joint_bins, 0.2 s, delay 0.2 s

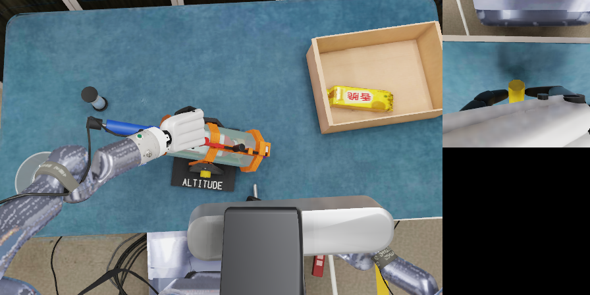R joints 6 -88 29 -101 -11 -20 -181, 233 -99 30, 25 -1 -97, -3 100 -1, 19, tips -31 84 143, -33 118 144, -39 82 103, -49 85 83, -67 89 77. L joints -100 -42 13 -106 103 24 -1, 410 95 264, 9 27 -96, 13 -96 -26, 23, tips 38 81 141, 43 120 138, 48 81 97, 58 84 76, 74 85 68. Camera 220 1 1124, 17 0 -99, -3 -100 0

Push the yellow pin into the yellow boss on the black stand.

164 122 120 108 143 185 141 0 128 128 128 128 128 128 128 128 128 128 128 128 128 128 128 128 128 128 128 128 128 128 18 128 128 128 128 128 128 128 128 128 128 128 128 128 128 128
